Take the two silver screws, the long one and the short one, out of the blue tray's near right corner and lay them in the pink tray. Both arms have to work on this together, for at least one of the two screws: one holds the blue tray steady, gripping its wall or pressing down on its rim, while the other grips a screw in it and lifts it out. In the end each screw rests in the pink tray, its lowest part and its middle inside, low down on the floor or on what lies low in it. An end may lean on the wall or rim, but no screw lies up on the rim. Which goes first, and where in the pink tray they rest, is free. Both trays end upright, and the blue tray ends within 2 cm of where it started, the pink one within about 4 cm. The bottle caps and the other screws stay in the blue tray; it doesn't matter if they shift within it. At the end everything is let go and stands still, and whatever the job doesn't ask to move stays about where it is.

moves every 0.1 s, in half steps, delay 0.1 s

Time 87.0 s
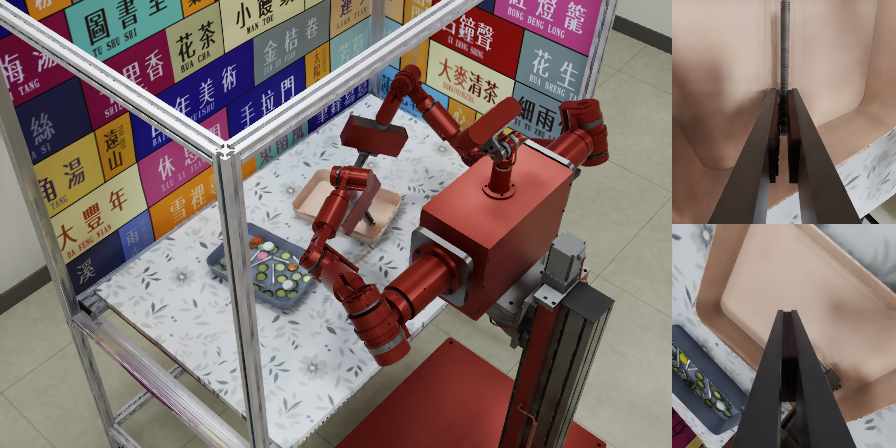C546 R512911703462592493591538513000e591881691 L523933680529588537553453571004e488867585

hold
hold
L500500500500500500517
L500500500500500500517
L500500500500500500508
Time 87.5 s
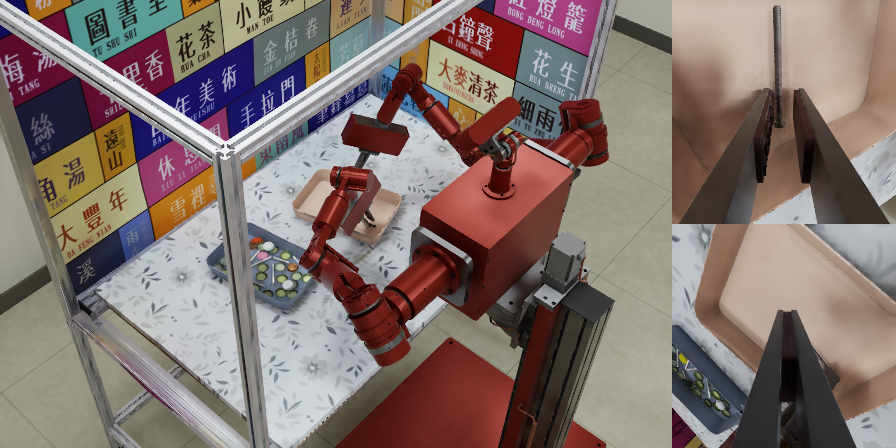C546 R512911704462592493591538514000e591881691 L523934680529588537553453571016e488867585

hold
hold
hold
L496482496
L492464491
L492452491
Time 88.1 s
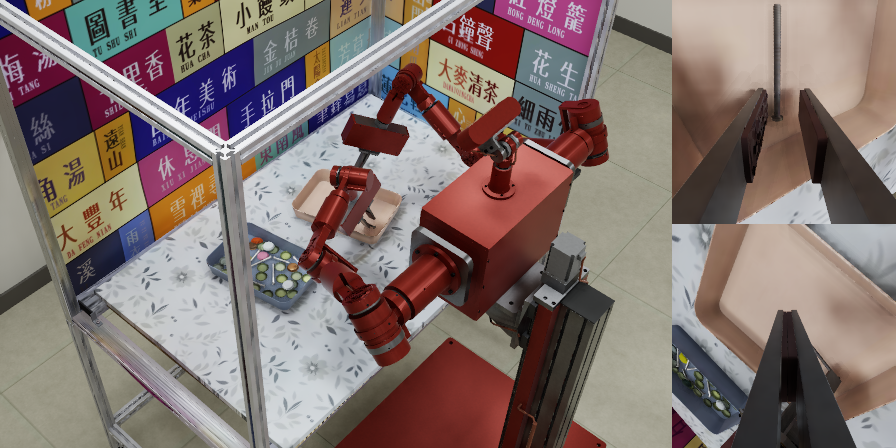C546 R512911704462592493591538514000e591881691 L522932679529588536553453571020e487867585

L493444493e499502499
L471458475494504505500e497500497
L449476457488510511500
L427490437484514518490
L411498422481516521490
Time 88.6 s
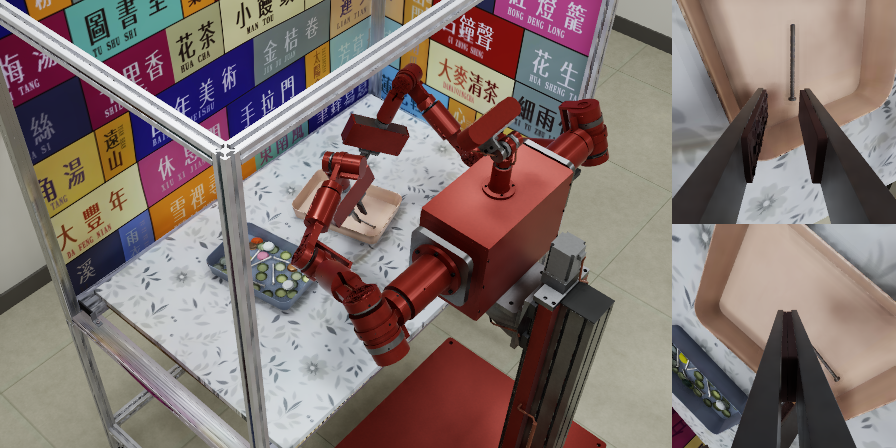C546 R512911704462592493591538514000e591881691 L514921671526592529559461571017e483865584

L405500419479516522495
L407500417479516522500e474502483
L408500419479516522500e481510482
L411502422480514519500
L427508437482512516500
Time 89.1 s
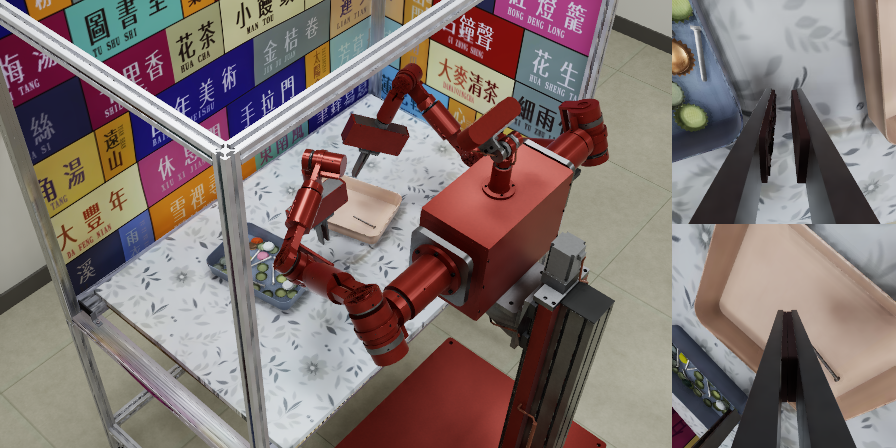C546 R512911704462592493591538514000e591881691 L489921649509599508575488565009e474863579

L447512451487510515500
L467530471494506508500e506532489
L484548485e516546488
L495552494
L499550499
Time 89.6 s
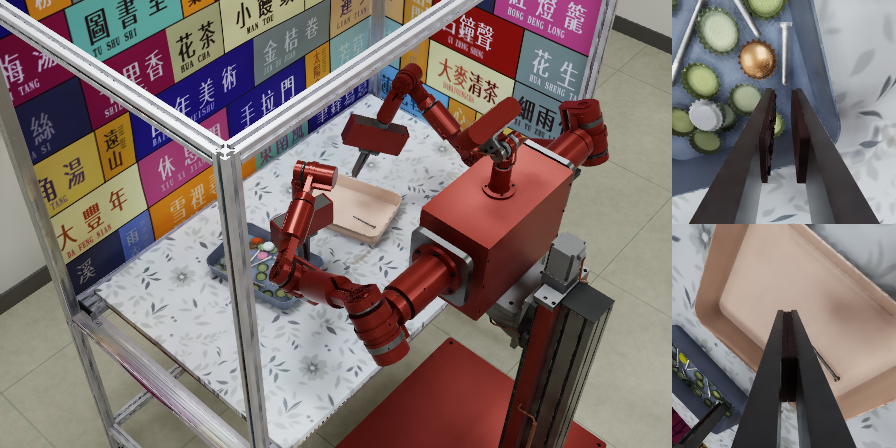C546 R512911704462592493591538514000e591881691 L479929640501600500580499560009e472868575

L501526499
L501506499
hold
hold
L499508501497500500500
L497518503
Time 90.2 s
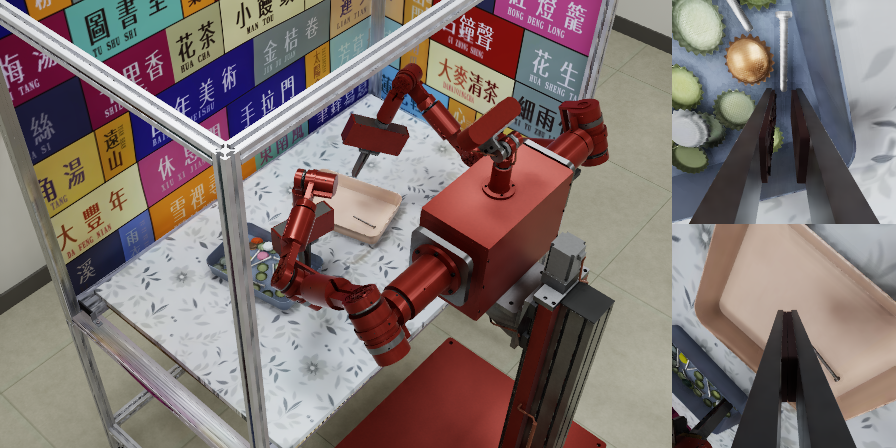C546 R512911704462592493591538514000e591881691 L479934640501600499580499560009e473870575

L494514508
L490506515
L494506511e517502509
L497508503e514512503
L500506500500500500491
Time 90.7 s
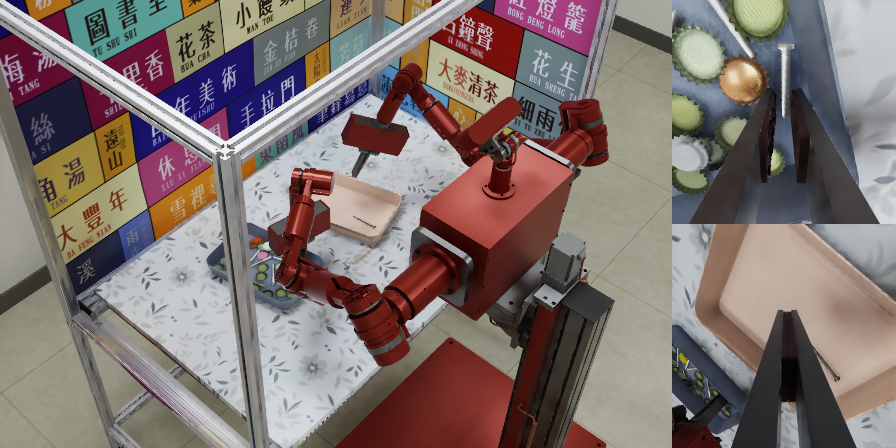C546 R512911704462592493591538514000e591881691 L477937643501600500580500560009e475869577

L501502499500500500491
hold
hold
hold
L500490500
L500480500
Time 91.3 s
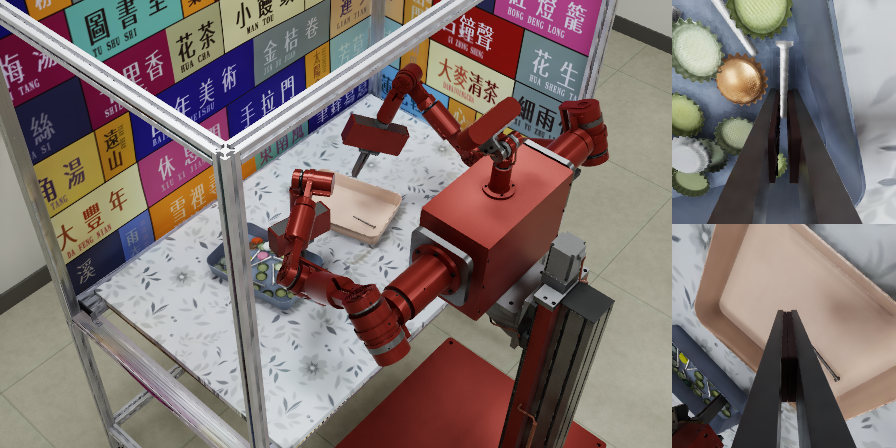C546 R512911704462592493591538514000e591881691 L477937642500600499580500560004e475870577

L500468500
L499458501
L500450503
L504444504
L512454510
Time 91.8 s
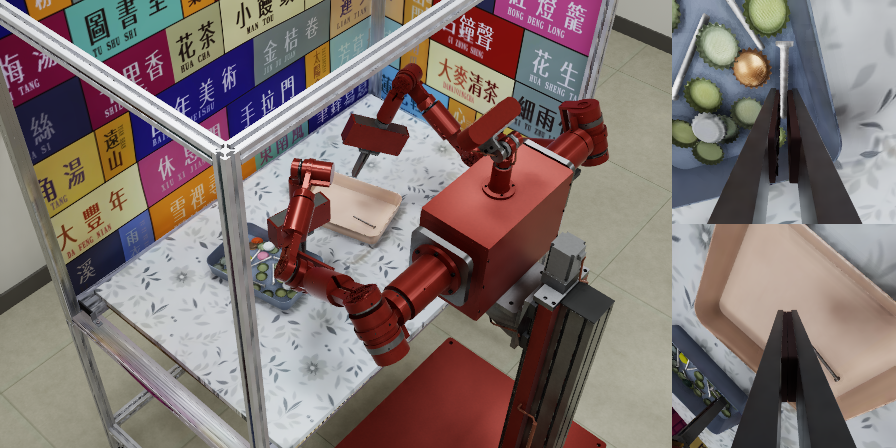C546 R512911704462592493591538514000e591881691 L477927642501600499580500560004e475866578

L518470513
L512486508
L503496503
L500498500
hold
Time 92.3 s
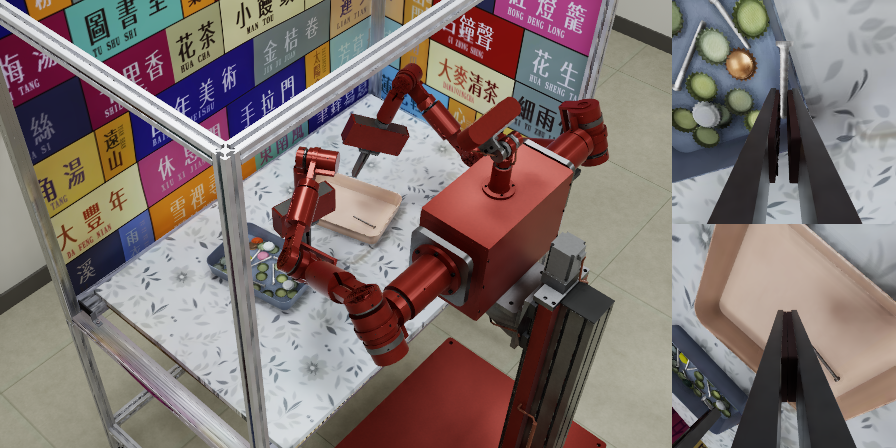C546 R512911704462592493591538514000e591881691 L480921644501600499580500560004e476863581

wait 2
L521500513503500497497
L543500526506500492497
L572500542512500483497
L594500557516500479497
L607500562516500477497
